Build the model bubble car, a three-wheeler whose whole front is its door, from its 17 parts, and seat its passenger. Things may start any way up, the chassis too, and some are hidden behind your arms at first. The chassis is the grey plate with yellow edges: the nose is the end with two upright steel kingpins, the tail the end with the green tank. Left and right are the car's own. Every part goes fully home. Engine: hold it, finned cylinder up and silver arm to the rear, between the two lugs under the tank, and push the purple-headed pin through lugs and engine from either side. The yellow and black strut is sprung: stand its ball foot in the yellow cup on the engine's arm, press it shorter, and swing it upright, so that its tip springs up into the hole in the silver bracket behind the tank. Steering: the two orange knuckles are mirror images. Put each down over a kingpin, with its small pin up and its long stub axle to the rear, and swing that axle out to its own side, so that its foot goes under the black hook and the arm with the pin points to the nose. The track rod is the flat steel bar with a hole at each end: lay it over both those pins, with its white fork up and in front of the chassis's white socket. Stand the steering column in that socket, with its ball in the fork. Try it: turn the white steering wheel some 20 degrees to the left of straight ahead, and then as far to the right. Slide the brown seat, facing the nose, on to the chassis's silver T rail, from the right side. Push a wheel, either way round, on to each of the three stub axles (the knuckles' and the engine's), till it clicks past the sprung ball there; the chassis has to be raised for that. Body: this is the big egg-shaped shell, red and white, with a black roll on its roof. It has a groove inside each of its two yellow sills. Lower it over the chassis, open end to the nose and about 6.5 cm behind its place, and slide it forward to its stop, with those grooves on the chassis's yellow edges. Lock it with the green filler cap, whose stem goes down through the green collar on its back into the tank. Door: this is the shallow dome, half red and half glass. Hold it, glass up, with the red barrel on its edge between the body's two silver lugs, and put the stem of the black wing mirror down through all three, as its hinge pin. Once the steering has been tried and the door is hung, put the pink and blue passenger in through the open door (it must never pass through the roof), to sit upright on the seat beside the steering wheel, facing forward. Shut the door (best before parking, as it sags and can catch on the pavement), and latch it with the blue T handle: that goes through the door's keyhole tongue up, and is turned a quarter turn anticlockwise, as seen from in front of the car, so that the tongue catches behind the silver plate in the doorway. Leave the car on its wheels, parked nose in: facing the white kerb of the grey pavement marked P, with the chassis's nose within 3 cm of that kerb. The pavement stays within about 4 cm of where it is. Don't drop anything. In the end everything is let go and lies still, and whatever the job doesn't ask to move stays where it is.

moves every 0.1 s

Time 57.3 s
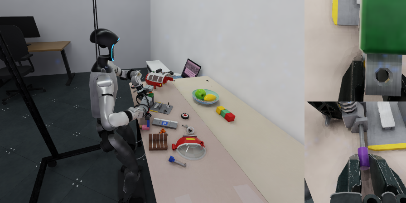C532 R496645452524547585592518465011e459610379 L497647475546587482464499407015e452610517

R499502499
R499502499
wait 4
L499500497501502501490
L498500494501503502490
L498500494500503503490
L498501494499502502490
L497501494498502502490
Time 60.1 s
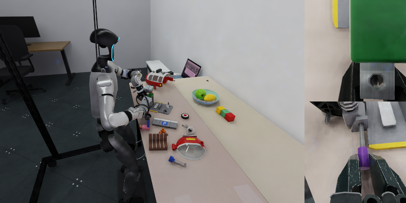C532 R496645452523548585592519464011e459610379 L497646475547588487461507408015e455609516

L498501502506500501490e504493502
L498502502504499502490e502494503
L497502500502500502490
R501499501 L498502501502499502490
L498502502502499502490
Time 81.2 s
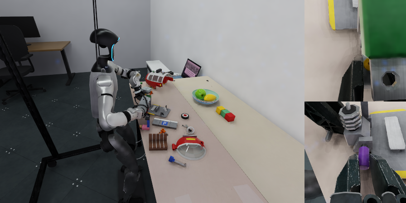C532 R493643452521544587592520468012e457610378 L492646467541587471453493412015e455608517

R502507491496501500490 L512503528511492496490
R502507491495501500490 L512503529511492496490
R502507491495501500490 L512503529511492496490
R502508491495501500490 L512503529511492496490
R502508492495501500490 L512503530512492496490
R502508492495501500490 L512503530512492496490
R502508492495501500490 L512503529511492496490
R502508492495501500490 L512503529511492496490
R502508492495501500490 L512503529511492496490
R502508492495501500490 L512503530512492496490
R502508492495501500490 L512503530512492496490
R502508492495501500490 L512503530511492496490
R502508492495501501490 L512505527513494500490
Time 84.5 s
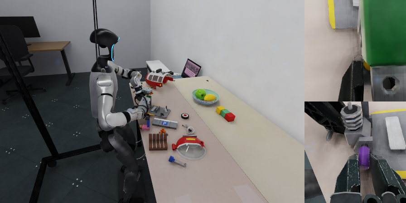C532 R494644451521545587592520467012e457609378 L493646466539588471452493413015e457608516

R501506494496501501490 L502500505
R501506495496501501490 L502501506
R501506495496501501490 L503501506503499499490
R502506496497501501490 L503501506503499499490
R502505496497501500490 L503501506503499499490
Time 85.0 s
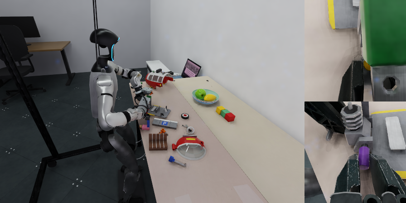C532 R493644451521545587592520467012e457609378 L493646465539587471452492413015e457607516

R501505496 L502500506
R501505497 L502500505
R501504498499501499490 L502500505502499500514
R501505499501500498490 L502501505502499500505
R500503500503500498490 L503501505502498499500
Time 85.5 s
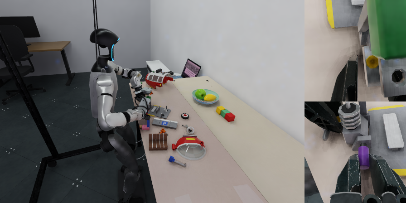C532 R494645450522545586592519466012e457609378 L492646465537588470450492414023e457607516

R498500504505499497490 L504500505502497499500
R498500503503499498490 L504500505502497499500
R498499503 L503500505502498499500
R497499502 L503500503
R497499502 L503500503
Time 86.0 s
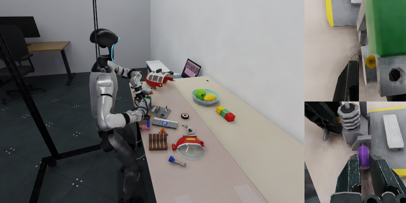C532 R494645450523543587593517467011e456610378 L492647466538588471451492413021e457607516

R497499502 L503500503
R497499502 L502499503
R497499502 L502499502
R497499502 L503499503
R497499502 L503499503
R497499502 L502499503
R497499502 L502499503
R497499502 L502499503
R497499502 L502500503
R497499502 L502500503
R497499502 L502500503
R498499501 L502499503
R500498501 L503499503
R501498502 L503499503
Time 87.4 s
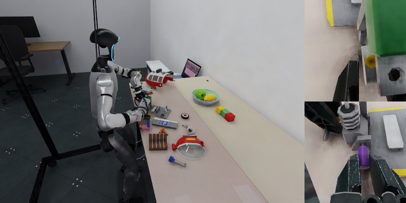C532 R494645450524543587593517467011e456610378 L492646466538588471451493413021e457606516

R501499504 L502500503
R501499505 L502500502
R501499506 L501500502
R500499505
R500499504
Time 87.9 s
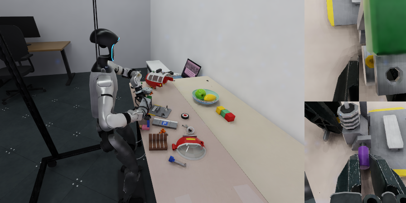C532 R495645451523543587593517467011e457611379 L493647467539588473452494413021e457606517

R499498503
R499499502
R499499502 L500499498
R499498502 L500499498
R499498502
R499499502
R499499502
R499499502
L499500498
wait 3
L499496501499501498500
L499493505498501496500
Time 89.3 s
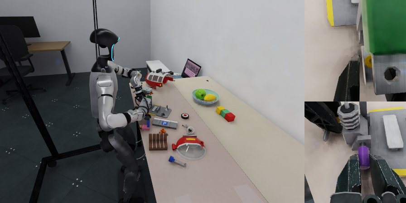C532 R495645452523543587593517467011e457611379 L493646467540588472451495413020e456606517

L496487505496504493500
L495483505494506491500
R502500498 L492477507492509489500
R502500498 L490472506490511487500
R502499499 L490475502492509490500
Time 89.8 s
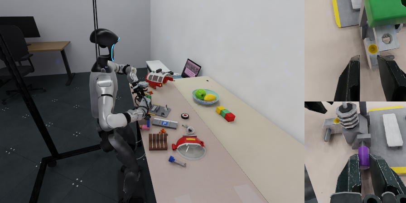C532 R494645452522543588593518468011e457611379 L490639472547579461443494418020e446601524

L492479498494506494500
L493492501493505504479
L492503506492504513479
L495507509490504517492
L497507510489504517500
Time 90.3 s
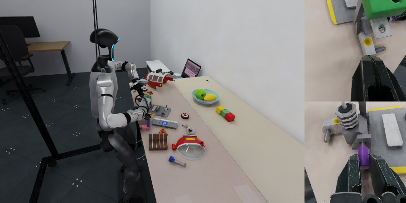C532 R495645452522543588593518468011e457611379 L488636474537578450439479423000e443597527

L501504508488503516500
L504502507487503516500
L510499505486503515500
L513499504485502515500
L521498501488500513500
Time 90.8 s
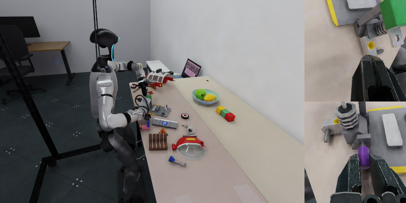C532 R495645452522543588593518468011e457611379 L493635477520572434443453432000e449597525

L524499500491498511500
L523499500493498509500
L518500501495498507500
L513504498498498507500
L508506495499498507500
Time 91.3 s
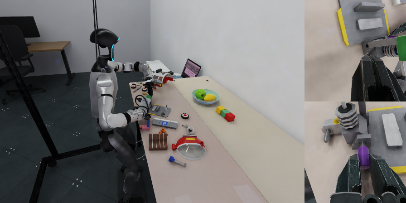C532 R495645452522543588593518468011e457611379 L502635476514569429450443434000e459597520

L505506495500498507500
L504505496500498506500
L505504495500499505500
L505504495500499505500
L504503495500499505500
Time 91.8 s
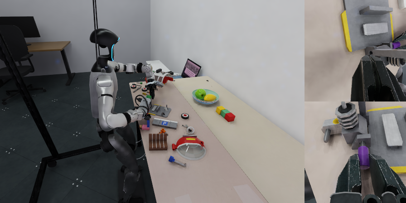C532 R495645452522543587593518468011e457611379 L505638474510572431456441432000e463598516

L503502496499499504500
L501500497
L500499498
L499498497
L499498497
L499498497
L499497497
L499497497
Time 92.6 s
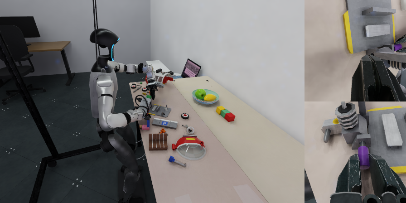C532 R495645452523543587593518467011e457611379 L506639473509572431459440432000e465598515

L500498497
L500498498
hold
hold
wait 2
L498503499
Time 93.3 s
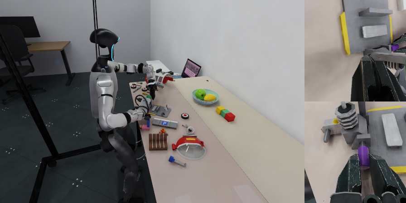C532 R495645452523543587593518467011e457611379 L505638473509571430458439433000e465598515

R499499500501501500490 L496507497500498500500
L495509495
L495507494499498500500
L497504494
L497502493
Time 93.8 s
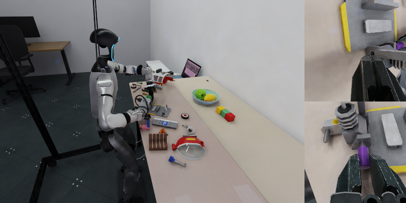C532 R495645451524542587593518467011e457611379 L503642471509572431461439431000e463601515

L498500492
L498500492
R500500502 L498500495
R501500504 L499500497
R502501505
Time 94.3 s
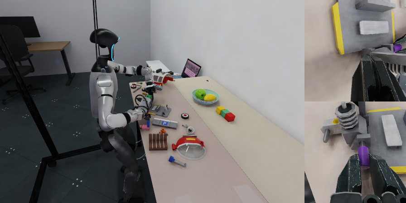C532 R495644452524541588593517466011e457612379 L503642469510571431460439432000e463601515

R501502505
R501503504
R501502505 L499500498
R500502504 L499500498
R499502502 L499500498
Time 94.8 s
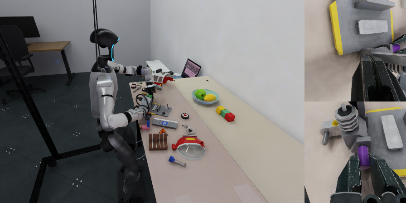C532 R496645454524542587592518466011e458613380 L503642469510571431461439431000e463602515

hold
hold
hold
hold
R500501502
R501500502499498500490
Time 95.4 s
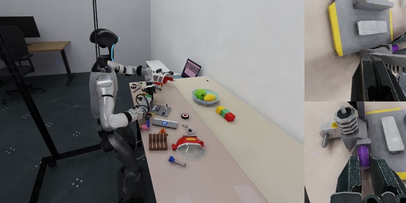C532 R496645454524542588593518466011e458613381 L503642469510571430460439432000e463602515

R501500503
R501500503499497500490
R501500502
R500499502
L499499498
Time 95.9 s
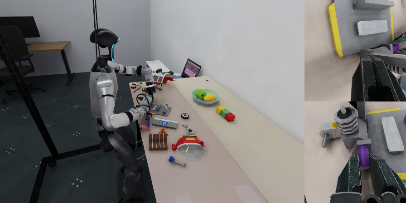C532 R497645455522543587593517468011e460613381 L503642470510572431461439431000e463602515

L499499498
L499499498
L499499498
L500499498
L500499498
hold
R500499501501500500514
R500499501501500500511
R500499500501500500508
R501502497 L501502503
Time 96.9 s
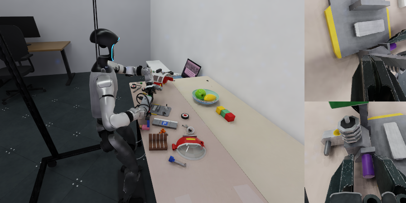C532 R496644456521542588594518470021e460613381 L502641468509570429460438433000e463602515

R501502498 L503497509502498499500
R501502498 L505493515502497499500
R499498492 L506490520501497500500
R498493486 L507491523502496500500
R497487484 L507493525503496500500
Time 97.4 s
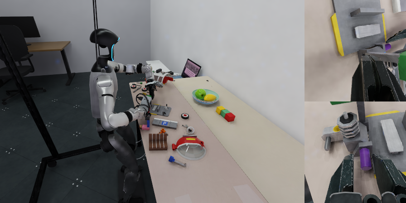C532 R496643453521543588593517469021e459611380 L504637473511568428461436434000e463599516

R497485486 L505494525503496501500
R497489492 L504498518503496501500
R499494496 L502502513504497501500
R500498499 L501504509504498501500
L501504508503498500500
